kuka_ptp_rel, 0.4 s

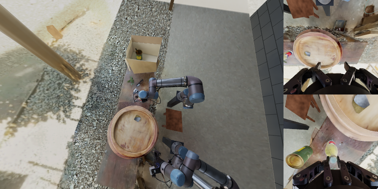R joints 99 -75 92 -113 -103 65, 594 -182 213, 14 -21 -97, 83 56 0, 31. L joints 72 -127 112 -103 -81 -15, 371 408 417, 49 0 -87, 1 100 0, 87. Camera 508 144 1384, 6 -28 -96, -98 -20 0

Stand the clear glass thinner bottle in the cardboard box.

R: PTP_REL {A1 -0.48, A2 -0.34, A3 0.04, A4 0.19, A5 0.06, A6 -0.49}
R: GRIP(0.0)
